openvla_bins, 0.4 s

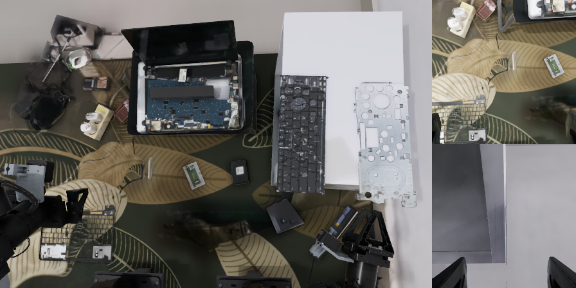R 324 152 658, 22 -97 13, -12 -16 -98, 63. L -337 105 685, 12 -29 95, 99 2 -12, 98. Camera 1091, -12 -15 -98

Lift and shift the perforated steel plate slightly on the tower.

137 129 127 129 129 129 165 128 128 128 128 128 128 255
